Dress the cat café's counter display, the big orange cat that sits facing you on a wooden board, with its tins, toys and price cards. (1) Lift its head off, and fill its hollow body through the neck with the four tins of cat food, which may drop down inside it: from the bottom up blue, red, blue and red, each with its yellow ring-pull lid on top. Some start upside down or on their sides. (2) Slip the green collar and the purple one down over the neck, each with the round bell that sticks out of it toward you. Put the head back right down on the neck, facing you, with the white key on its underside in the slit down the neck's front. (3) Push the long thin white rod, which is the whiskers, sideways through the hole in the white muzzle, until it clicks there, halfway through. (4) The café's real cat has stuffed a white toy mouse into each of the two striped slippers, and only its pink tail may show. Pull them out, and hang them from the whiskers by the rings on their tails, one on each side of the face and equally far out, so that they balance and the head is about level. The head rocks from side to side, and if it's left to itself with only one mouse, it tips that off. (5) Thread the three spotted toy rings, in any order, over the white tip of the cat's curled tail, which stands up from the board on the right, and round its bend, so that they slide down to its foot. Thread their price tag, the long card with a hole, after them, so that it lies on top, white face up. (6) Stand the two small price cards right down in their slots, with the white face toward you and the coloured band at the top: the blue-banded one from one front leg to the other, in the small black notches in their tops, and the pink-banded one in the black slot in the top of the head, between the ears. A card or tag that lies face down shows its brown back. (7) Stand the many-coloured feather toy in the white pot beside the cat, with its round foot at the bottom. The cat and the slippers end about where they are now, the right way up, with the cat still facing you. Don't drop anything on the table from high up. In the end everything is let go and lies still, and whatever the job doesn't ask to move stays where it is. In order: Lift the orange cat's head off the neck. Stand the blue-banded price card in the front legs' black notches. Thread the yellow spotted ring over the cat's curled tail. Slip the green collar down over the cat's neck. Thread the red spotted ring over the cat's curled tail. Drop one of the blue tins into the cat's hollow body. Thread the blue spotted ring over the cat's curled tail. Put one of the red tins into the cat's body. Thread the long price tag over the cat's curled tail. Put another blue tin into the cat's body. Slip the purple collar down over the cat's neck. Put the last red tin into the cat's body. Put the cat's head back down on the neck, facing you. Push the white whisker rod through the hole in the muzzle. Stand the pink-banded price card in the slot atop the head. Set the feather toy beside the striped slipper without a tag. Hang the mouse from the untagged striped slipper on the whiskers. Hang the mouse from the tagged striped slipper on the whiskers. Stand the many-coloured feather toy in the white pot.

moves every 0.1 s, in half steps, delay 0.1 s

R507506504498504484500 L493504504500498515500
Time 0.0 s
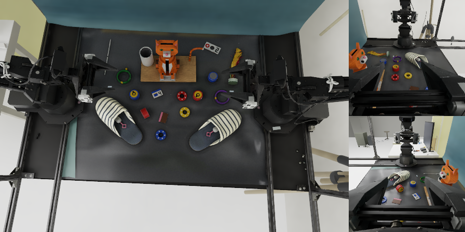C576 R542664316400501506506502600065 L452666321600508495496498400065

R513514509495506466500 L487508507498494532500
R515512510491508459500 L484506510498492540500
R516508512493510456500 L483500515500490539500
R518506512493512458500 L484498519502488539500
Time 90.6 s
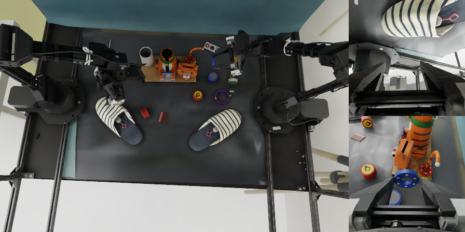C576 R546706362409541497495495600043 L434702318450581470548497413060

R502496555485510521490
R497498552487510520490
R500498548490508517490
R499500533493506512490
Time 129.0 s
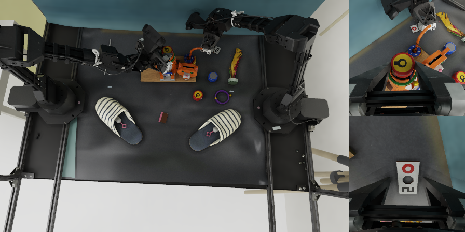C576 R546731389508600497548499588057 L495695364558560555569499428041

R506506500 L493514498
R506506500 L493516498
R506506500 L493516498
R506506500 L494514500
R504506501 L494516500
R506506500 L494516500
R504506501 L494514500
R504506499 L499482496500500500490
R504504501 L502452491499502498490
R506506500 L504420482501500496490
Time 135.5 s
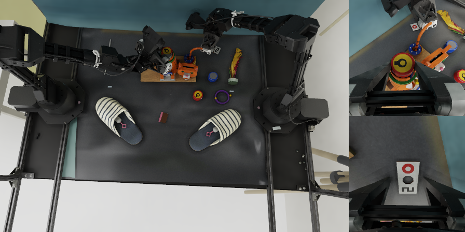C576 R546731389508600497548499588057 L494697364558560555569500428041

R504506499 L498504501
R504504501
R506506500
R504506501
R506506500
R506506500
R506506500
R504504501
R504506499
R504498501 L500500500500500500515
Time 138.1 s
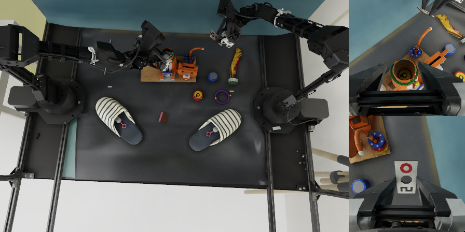C576 R549705387439579507523510597035 L494691364558560556569500428055

R499436488507494550490
R499436488507494550490
R500438485507494548490
R501438481507492548490
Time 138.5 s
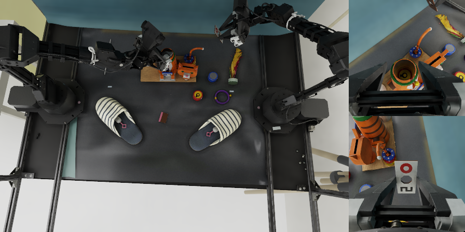C576 R550696385419559507515509598035 L494691364558560556569500428055

R503438479507492548490
R504442476507492550490
R505442472507490550490
R504458462507490550490
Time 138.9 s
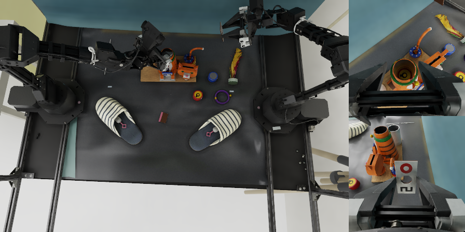C576 R552689381407537504507506600035 L494691364558560555569500428055

R505468457507490550490
R496508460503494534490
R486542464498498523490
R484554469495498514490
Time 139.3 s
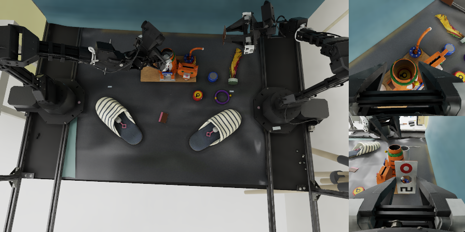C576 R552691374401516502502501600035 L494691364558560555569500428055

R475560478494498508490
R474560486493498506490
R473556491495498503490
R477548492
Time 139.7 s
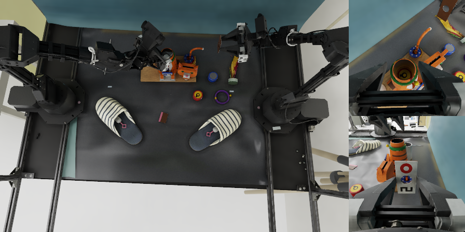C576 R549700372401514501501501600035 L494691364558560555569500428055

R480538493
R484526494
R482514494
R478506495
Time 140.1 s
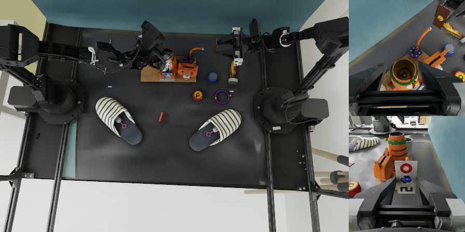C576 R546705372401514501501502600035 L494691364558560555569500428055

R476506496
R477504498
R478502502
R475502500
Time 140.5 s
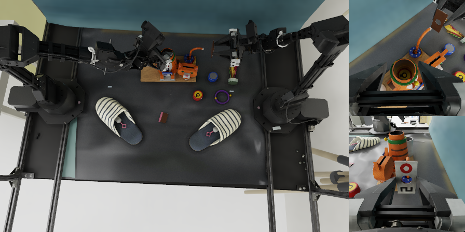C576 R544706372401515501501503600035 L494691364558560555569500428055

R479500499
R485498500
R489498499
R492498500
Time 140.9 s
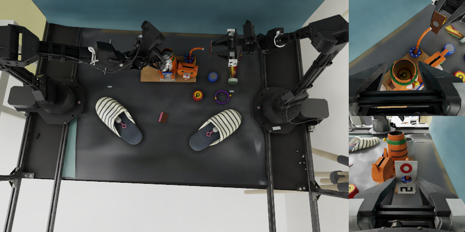C576 R542707372401515501501503600035 L494691364558560555569500428055

R492496500
R491496498
R493496498
hold
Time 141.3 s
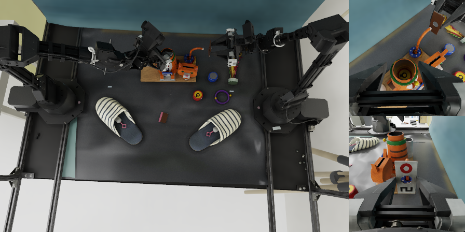C576 R541707372401514500501503600035 L494691364558560555569500428055

hold
hold
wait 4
R488504501
R473506501502500499490
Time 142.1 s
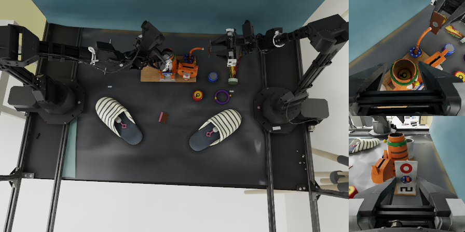C576 R541706372401513500501504600035 L494691364558560555569500428055

R463498502504500499490
R459490503
R461488502505500488490
R464486503502502477490
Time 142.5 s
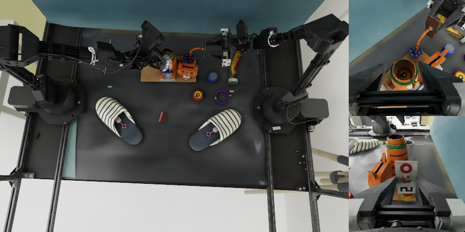C576 R534706372401516500500502600035 L494691364558560555569500428055

R468486502503502466490
R472490503504502460490
R478494504505500457490
R480494503507500457490
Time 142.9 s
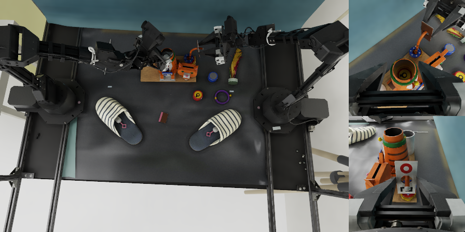C576 R528705372409541500501504600035 L494691364558560555569500428055

R481496507509500456490
R481498507509500456490
R486500508508500461490
R488500509508498469490
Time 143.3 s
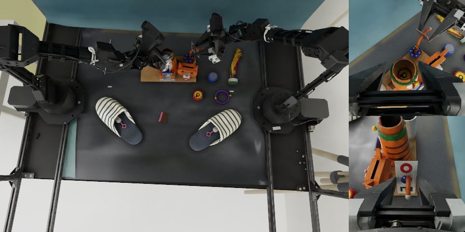C576 R525706371421562499502504600035 L494691364558560555569500428055

R490502511507498473490
R492502510507498480490
R492506510506500476490
R490506511506500469490
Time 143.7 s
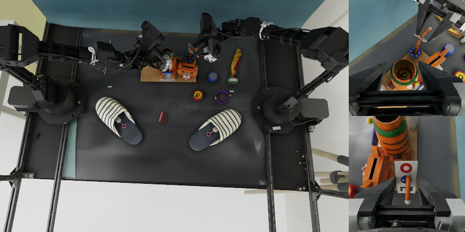C576 R524708372434575499502504600035 L494691364558560555569500428055

R490506509507500473490
R492500508507498486490
R497494511507498496490
R499492513
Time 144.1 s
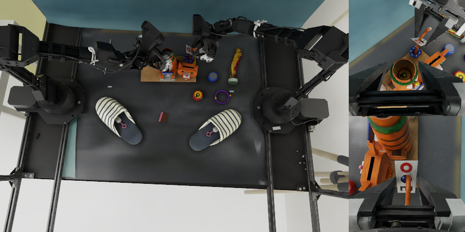C576 R523709371441581499501502600035 L494691364558560555569500428055

R496492509
R497492511
R498494509
R498494507
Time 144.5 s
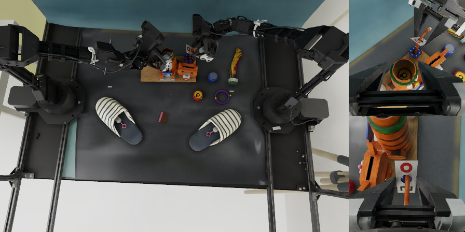C576 R523708372441581500501501600035 L494691364558560555569500428055

R499498504
R499498502
hold
hold
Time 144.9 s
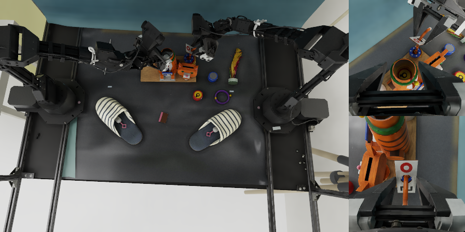C576 R523708373441581500501500600035 L494691364558560555569500428055

hold
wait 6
R501498502500502500516 L494482479509508502500
R501498502500502500516 L485466458519518503500
R519478501500502500511 L477454438528526503500
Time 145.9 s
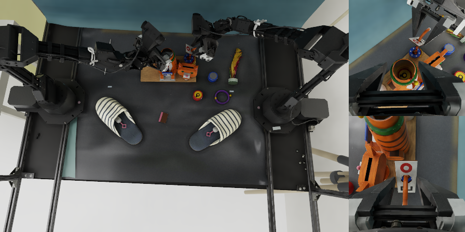C576 R523708373441581501502501600048 L493688361560558556566504425055

R539460500 L473456429530528504500
R538462502 L477474452522518505500
R546464494500502485500 L477478452522518505500
R551458482500502475500 L472478449526520505500
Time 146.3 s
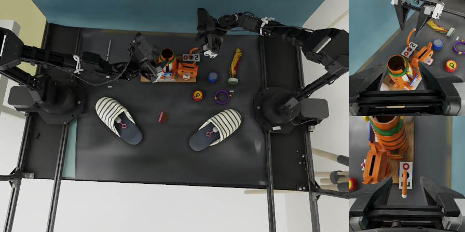C576 R529700372444583502504501600049 L489681350567549555554518418055

R539462481501498479500 L478482456522518505500
R543482474502498475500 L478484448522520506500
R551504459499498465500 L473480445527522507500
R540506463499498471500 L478484454520516505500
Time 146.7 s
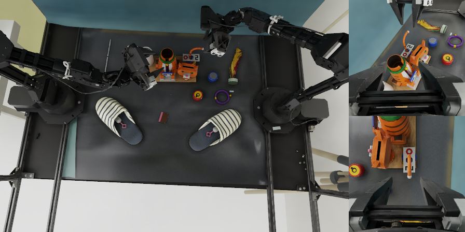C576 R536696368458591502505501600049 L486676340573543553543531415055

R537520459501498471510 L478484448522518505506
R541534452499500465510 L474484443526520505506
R532532458499498471506 L479490454520518505500
R532538456498498469505 L480488447522520506500
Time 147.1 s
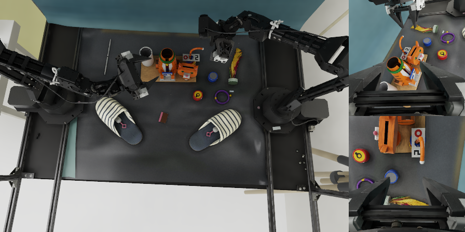C576 R540698362472596502506500600059 L483672331579538549533541415061

R537552453499500465500 L477484444526520505500
R529546459499498471500 L481488453520516505500
R525556460498498468500 L482490447522518505500
R526566464497500464500 L482488447524518506500
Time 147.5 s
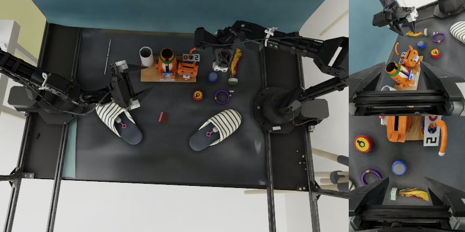C576 R544704356487599502508499600063 L480668323583533545523553418061

R524560467498500468500 L486490454520516505500
R517552477499496480500 L492492455520516505500
R511546489499498490500 L496494462520514505500
R510542491498498494500 L498492461518514504500
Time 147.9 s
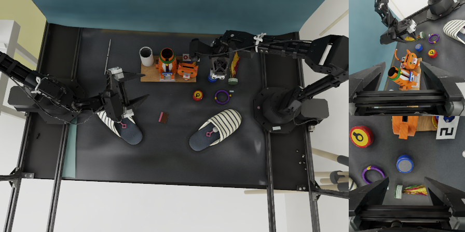C576 R545711352498600502508499600063 L478666313587530539511565425061

R508538492498498494500 L499492465513512503500
R508530492498498494500 L501494479509506502500
R508522492498498494500 L509498494
R511516493498498494500 L515504502
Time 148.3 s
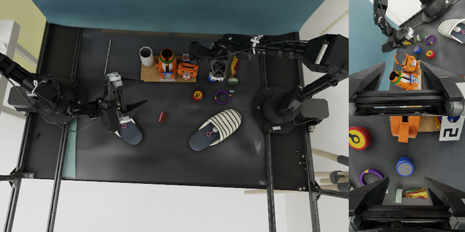C576 R544714352498600502508499600063 L477665310588529537507569428061

R511516493498498494500 L520506507
R511516493498498494500 L522508511
R511514493498498494500 L522508513
R509510496 L522508513
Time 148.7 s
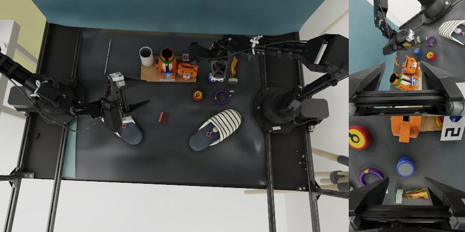C576 R545715352499600501508499600063 L480665310589529536507569428061

R505508497 L518506512
R504504499 L511506510
L508506506
L505506505
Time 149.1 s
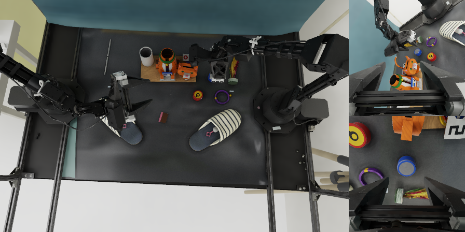C576 R546716351500600501507499600063 L481665311589529536507569428061

L505506505
L503504505
L501500504
hold
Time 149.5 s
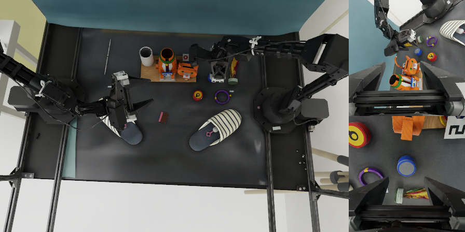C576 R546716351500600501507499600063 L482666311588529537508569428061

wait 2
R500520500
R500536500
R499542498
R499528498
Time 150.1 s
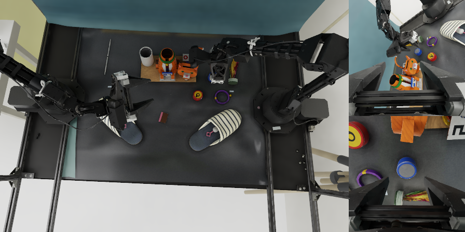C576 R546720351501600501507499600063 L482666311588529537508569428061

R499524498
R499522498
R498522499
R500520500
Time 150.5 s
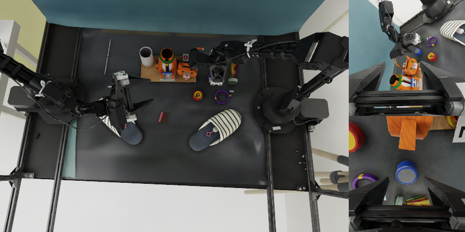C576 R546724351501600501507499600063 L482666311588529537508569428061

R500518500
R500518500
R500518500
R499514498
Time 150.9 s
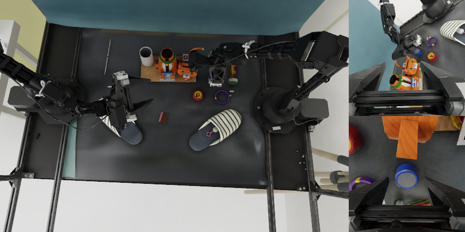C576 R546728351501600501507499600063 L482666311588529537508569428061

R499508498
hold
hold
hold
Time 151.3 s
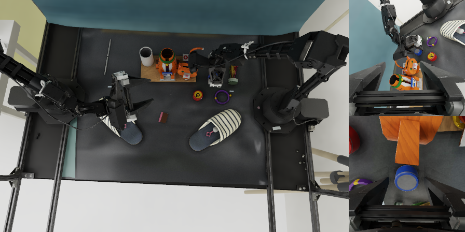C576 R546728351501600501507499600063 L482666311588529537508569428061

R499500498500500500466
R498500501500500500466
R500500500500500500479
R500500500500500500488
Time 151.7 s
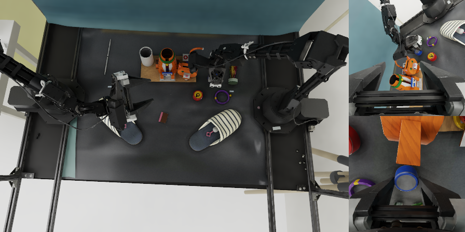C576 R546728351501600501507499600041 L482666311588529537508569428061

R498500501500500500488
R500500500500500500488
R495464505500502506490
R491426513499502511490
R489408507492504523490
R490412503484508533490
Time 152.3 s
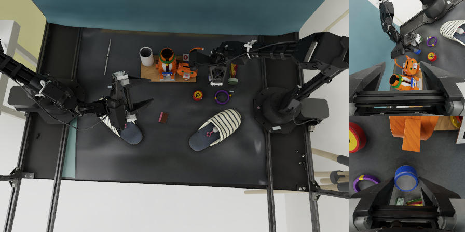C576 R546721351497600498507502600041 L482666311588529537508569428061

R484420496479510539490
R478426489475508540490
R472432481473508538490
R469434477473508538490
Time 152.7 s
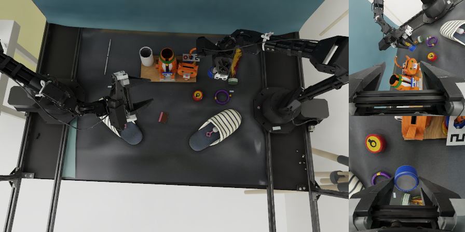C576 R543709349475596484508518598041 L482666311588529537508569428061

R463434477475508540490
R459434478476508542490
R458436476476508542490
R456436476474510542490
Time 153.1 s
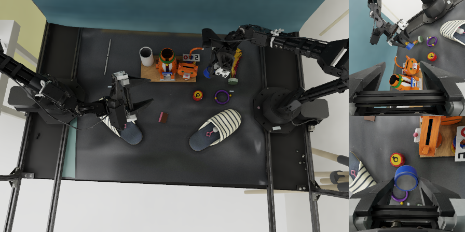C576 R537700344453584472506534594041 L482666311588529537508569428061

R454438473473510540490
R452440474474510542490
R451442472476508542490
R451442472474508542490
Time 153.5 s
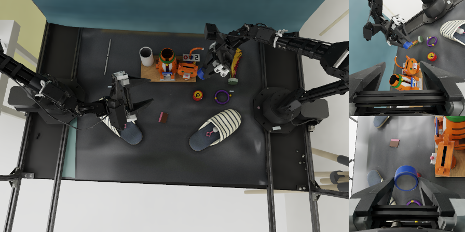C576 R529692339434566463500549587041 L482666311588529537508569428061

R451444470474508542490
R448444468474508542490
R445448465473508540490
R445452465473508540490
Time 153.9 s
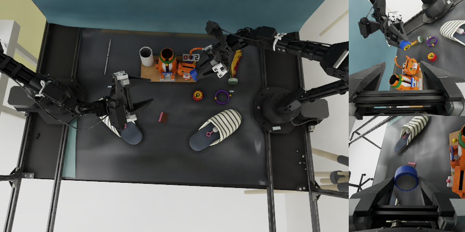C576 R521684334419542459491560580041 L482666311588529537508569428061

R445456465473506540490
R446454467473506540490
R445456465471508541490
R445456465471508541490
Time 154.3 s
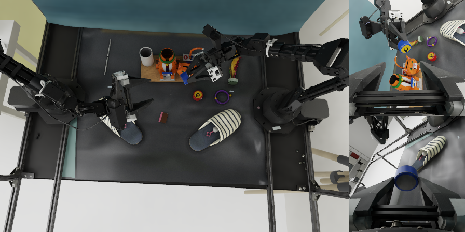C576 R511677327410513458477568570041 L482666311588529537508569428061

R450460468475506538490
R458466474478506533490
R464470481481506528490
R479476491489504520490
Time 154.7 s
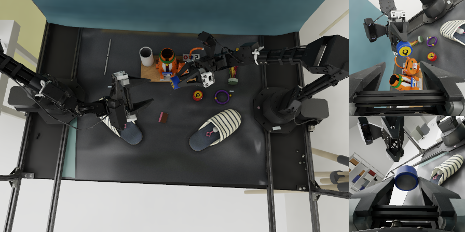C576 R504674321409493460467571562041 L482666311588529537508569428061

R483480492490502517490
R482478494492502517490
R481478491492502517490
R483476490494502516490
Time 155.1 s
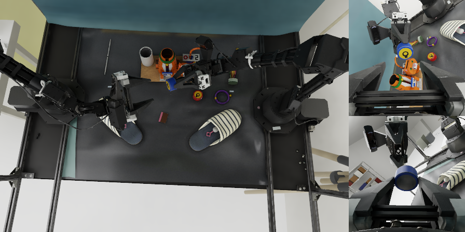C576 R501673320409486461464573558041 L482666311588529537508569428061

R483474492496502518490
R484474496496502518490
R484474496496502518490
R487476497497502513490
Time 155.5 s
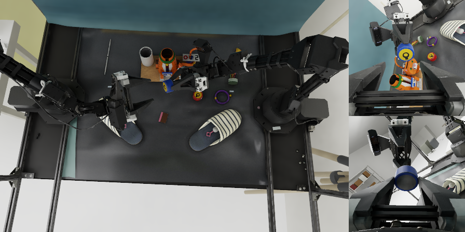C576 R499672318410479463460573556041 L482666311588529537508569428061

R492478500499502511490
R496482501500502508490
R497482503502502508490
R499482502502500508490
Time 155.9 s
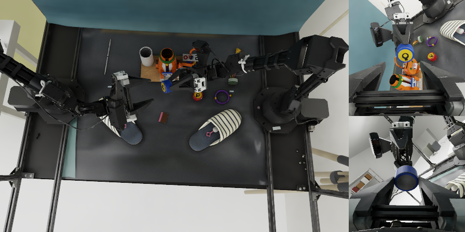C576 R498672318410477464460573555041 L482666311588529537508569428061

R498484501502500508490
R499486502502500506490
R498492501
R500496500
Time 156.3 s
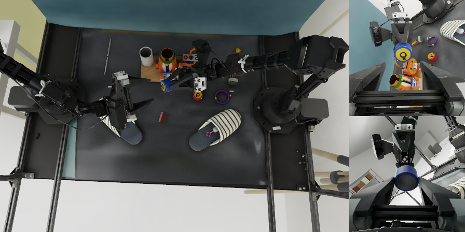C576 R498670318410475463457571556041 L482666311588529537508569428061

hold
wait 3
L517508510
L532514518
L536512528500496500500
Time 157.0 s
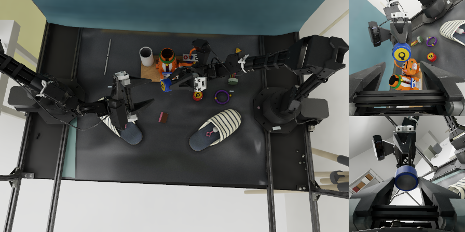C576 R498670318410475463457571556041 L484667313588529537507569428061

L531506523
L526504514
L523500510
L521498509
